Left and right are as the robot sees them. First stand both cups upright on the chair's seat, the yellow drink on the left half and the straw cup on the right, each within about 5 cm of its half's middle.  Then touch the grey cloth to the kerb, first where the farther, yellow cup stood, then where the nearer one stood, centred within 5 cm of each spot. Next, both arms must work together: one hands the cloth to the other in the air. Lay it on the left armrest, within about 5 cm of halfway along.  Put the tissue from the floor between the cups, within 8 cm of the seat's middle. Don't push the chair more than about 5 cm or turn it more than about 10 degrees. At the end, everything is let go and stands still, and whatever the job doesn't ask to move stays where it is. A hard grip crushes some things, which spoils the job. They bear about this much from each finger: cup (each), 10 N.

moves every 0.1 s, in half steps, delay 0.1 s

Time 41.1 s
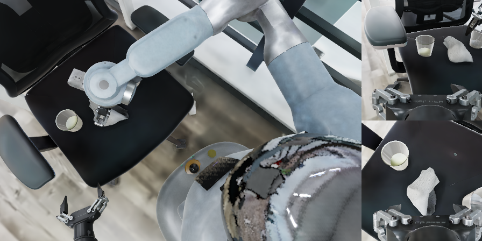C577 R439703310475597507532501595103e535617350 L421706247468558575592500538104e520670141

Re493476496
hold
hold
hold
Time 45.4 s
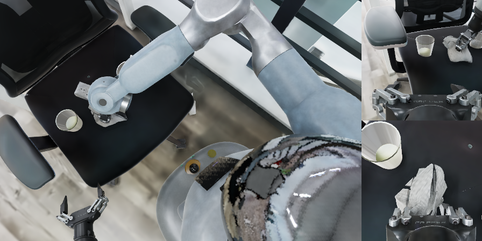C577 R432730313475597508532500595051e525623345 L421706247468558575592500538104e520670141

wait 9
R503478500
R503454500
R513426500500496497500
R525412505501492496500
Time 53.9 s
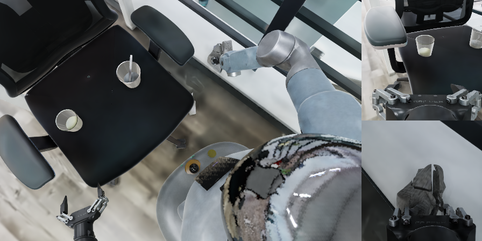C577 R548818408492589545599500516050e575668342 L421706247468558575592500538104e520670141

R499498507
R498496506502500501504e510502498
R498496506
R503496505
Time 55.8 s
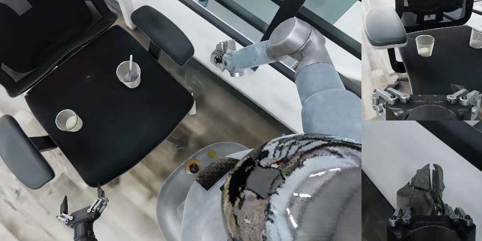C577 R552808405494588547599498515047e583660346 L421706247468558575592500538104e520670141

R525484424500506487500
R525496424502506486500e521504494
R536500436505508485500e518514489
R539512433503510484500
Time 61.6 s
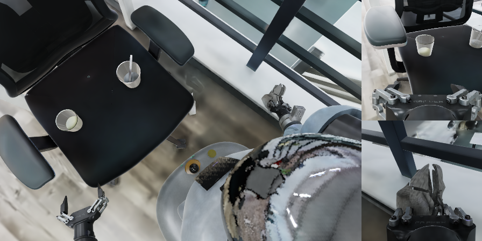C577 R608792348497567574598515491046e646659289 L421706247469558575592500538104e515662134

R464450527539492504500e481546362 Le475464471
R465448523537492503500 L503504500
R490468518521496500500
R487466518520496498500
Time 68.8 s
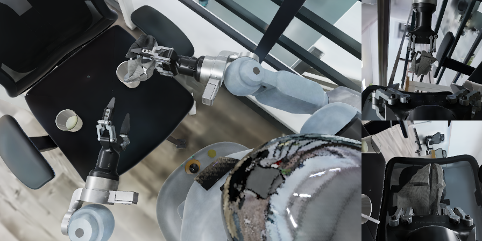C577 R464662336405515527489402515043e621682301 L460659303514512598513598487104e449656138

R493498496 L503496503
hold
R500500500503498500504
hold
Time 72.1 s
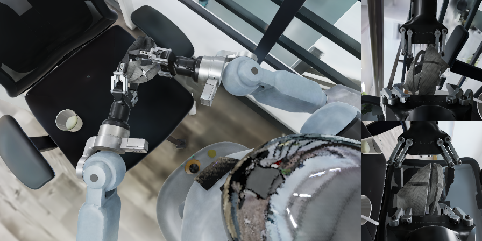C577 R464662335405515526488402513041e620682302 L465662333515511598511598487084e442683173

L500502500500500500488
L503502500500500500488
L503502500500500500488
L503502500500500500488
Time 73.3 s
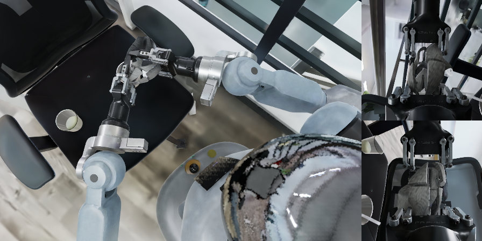C577 R464662336405516526487402513040e620682302 L464661333515510598512599488042e443683173

L504506498497502500488
R498498499499500502504 L501504498498500499488
L501504498498500499488
L503504500500500500489
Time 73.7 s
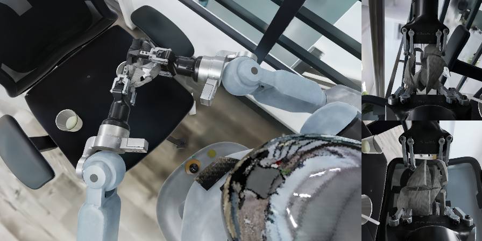C577 R464662336405516526488402513039e620683302 L465662333515511598512599488034e442683173

L503504500500502500490
L503506500498502499494
L500506500497500500494
L500506500497500500494
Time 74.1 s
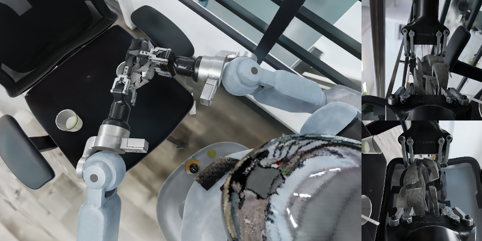C577 R463662336405515526488402514037e620683302 L465661333515510598512599488032e443683173

L500506500499500502504
L500506500
L500506500
L500508500
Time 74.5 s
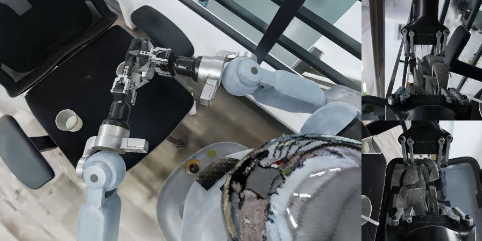C577 R463662336405515526488402514037e620683302 L465661333515510598511599488032e442683173

L500508500
L500506500
L500508500
L500508500
L500506500
L500506500
L500508500
L500508500
R500500500501500498523 L500506500
R500500500501500498523 L500506500
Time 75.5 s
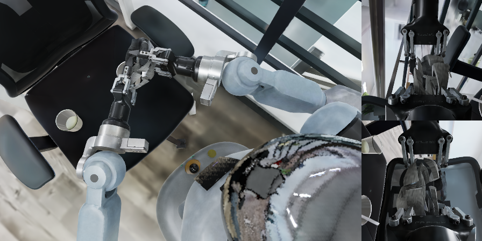C577 R463662336405515526488402514039e620683302 L465661333515510598511599488032e442683173

R502502501500500500517 L498506499
R502508504498502499505
R500508506
R500506506 L499496502
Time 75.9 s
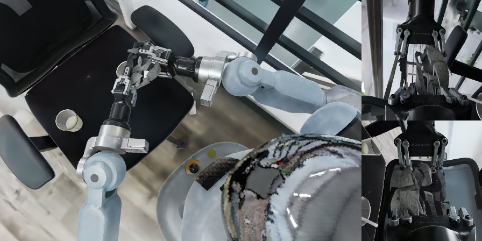C577 R463661335404515526488402514059e620683302 L465663333515512598511598487032e442683173

R502504504 L499494502
R508504509 L499496502
R514504517 L499496502
R522504524 L497496500
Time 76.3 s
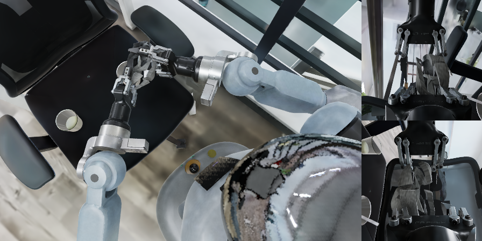C577 R464661336405515526488402514059e621682302 L465663333516511598511598487031e442683173

R526502528
R536500526501500498515
R540500518501500498515
R538500514501500498512
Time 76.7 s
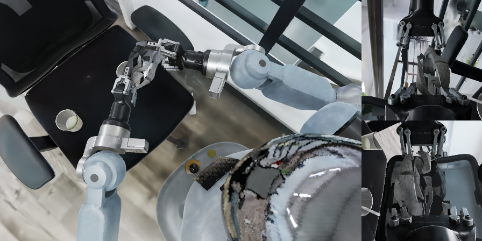C577 R470661340405515526488402514067e626678301 L465663333516511598511598487030e442683173

R529502506 L500500500500500500504
R523502507500500500512
R517502504500500500511
R516502503498500499508
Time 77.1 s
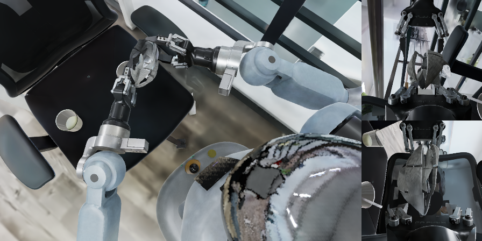C577 R476661343405515526488402513082e632674298 L465662333516511598511599487028e442683173

R514500502
R511500502
R511502502
R511502502
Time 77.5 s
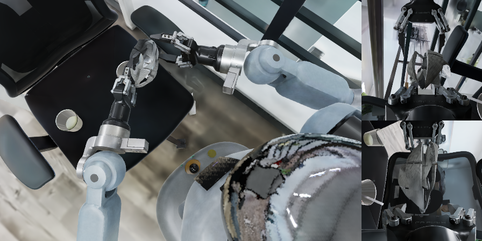C577 R478661343405515526488402513084e634672297 L465662333516511598511599487028e442683173

R509502502
R504500498
hold
hold
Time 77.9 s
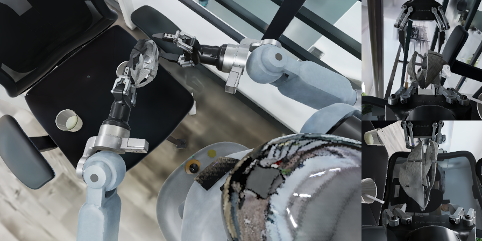C577 R479661344405515526488402513084e636671296 L465662333516511598511599487028e443683173

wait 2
R529510503492502501500 L482502487501494490500
R559516508483502501500 L464502474500490482500
R565520511483504501500 L461504472500490482500
R565522513482506503500 L459502471502488483500
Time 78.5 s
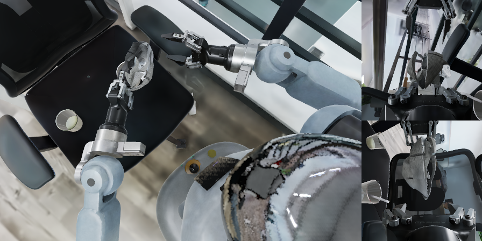C577 R486662344405516525489403521084e640667290 L461663330512510599520597487028e444682169

R566524512479506503500 L455504467500486479500
R571528516479508500500 L452504464501486477500
R571532516479510500500 L450502463501486477500
R569536515477510502500 L452504461500486479500
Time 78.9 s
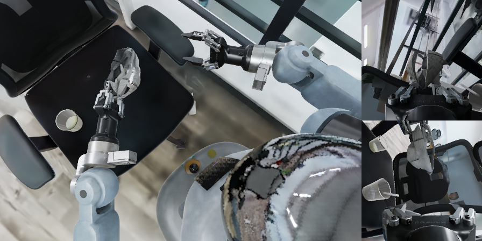C577 R499666346405518526492407535084e646663276 L452664324505508600536593490028e449679160

R568540513477510502500 L452502464500486479500
R562540514477510502500 L449504461500486476500
R555540513479512500500 L440504456501484474500
R541532511484510500500 L452502464501486480500e538498472
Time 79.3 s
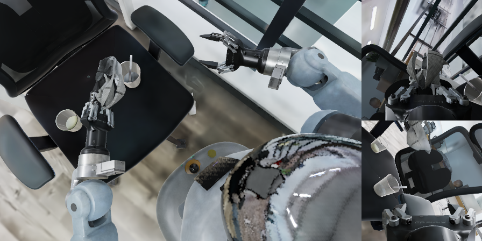C577 R511673348407520529497413550084e648658264 L442665316497509600552585494028e454677153

R538534508486510501500 L453504465501486480500e541502477
R543540508483510501500 L447502460501484474500
R536536507483510501500 L453504465500486479500
R533538507484512500500 L453502465501486480500
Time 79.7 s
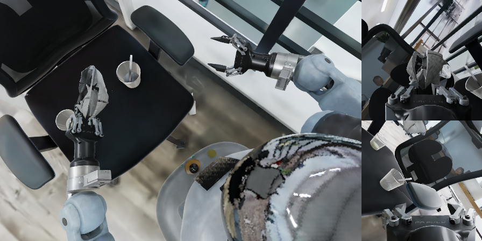C577 R519680349408523533501420559084e649656257 L431666309488509599566576501028e461676148

R536544507482514500500 L447504460501484474500
R532542506483512498500 L453504465500488479500
R529546506483512498500 L453502465501488480500
R529552506480516502500 L443504459501484474500
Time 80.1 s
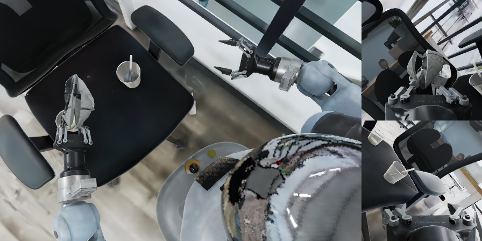C577 R525687351411527538507427568084e649654252 L422667302481511598577564507028e467676145

R525546505483514501500 L449506464500486479500
R520548504483514498500 L449504464500486482500
R520554504483516498500 L443506459500484476500
R517546502484514500500 L452506464500486479500
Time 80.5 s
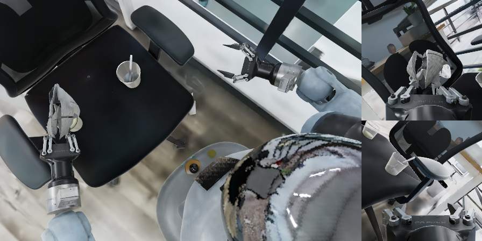C577 R530698352416532544515436576084e647655248 L411668294473516595586548517028e472677144

R514550502484514500500 L452504464501486480500
R513556503483518498500 L446506459501484474500
R511550502486514498500 L449504464500486479500
R506548502486514498500 L449502464501486480500
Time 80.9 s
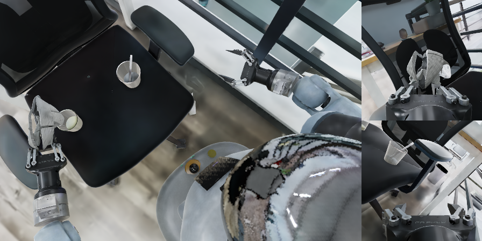C577 R533707352421538548522444580084e645657245 L401669287467521592591534525028e475679145

R507558504483518498500 L443502459502484476500
R503548500486514498500 L449502464500486482500
R502550501486514498500 L451500466500486482500
R502556504486518498500 L444502460501484474500
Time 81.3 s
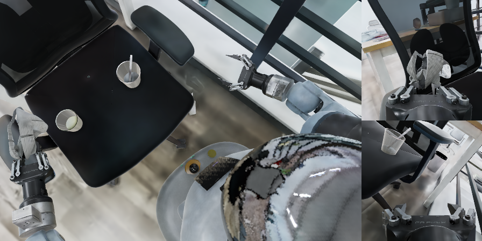C577 R534716353427544552530452582084e643660243 L393671281462526589592521533028e475680146

R500550500489516498500 L451500466501486480500e478484489
R498550499489514498500 L449500464501486480500e472474481
R498558499484516497500 L444508457500486476500
R498550499486514498500 L450506463500486482500
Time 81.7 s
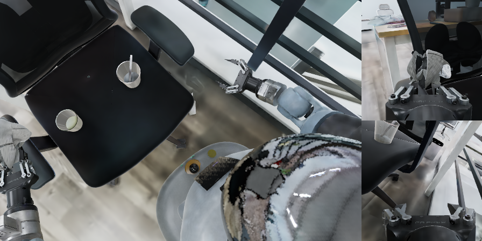C577 R534726354434550556538459583084e639665242 L384671274459532585591505542028e471678145

R496552499487514500500 L473498482501492493500e482474482
R497566500484518497500 L493496496e480460467
R494578498480520496500 L498504496
R491576498481520497500 L500504497
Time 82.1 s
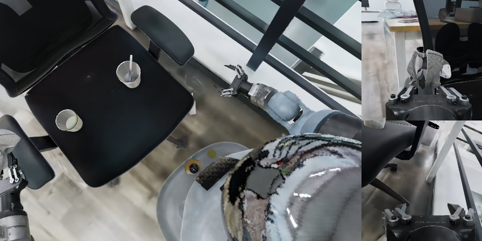C577 R534738354442557557548467581084e633671241 L379671270457534584589500546028e468673142

R491576498483520498500 Le487464475
R491578495481518497500e474532518 Le480452467
R490578494481518497500e479530524 L500504497
R487576494483516496500
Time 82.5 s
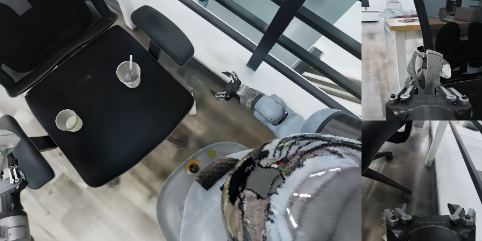C577 R533753353451566557559476577084e625679241 L379672270457534583589500546028e466668138

R485578493483516496500 Le481454473
R485574493483516498500 Le476440466
R485576493483516498500e471530525 L501506498
R484578491484514497500e477528533
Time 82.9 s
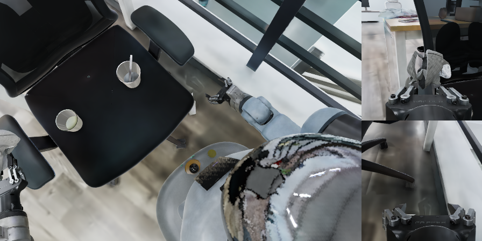C577 R531768352459573555567484572084e618686244 L379672270457534583589500546028e464663135

R484576491485512495500 Le481452479
R484576489484514497500 Le477444475
R481576489483514498500e464528530
R481576489484512497500e472524539
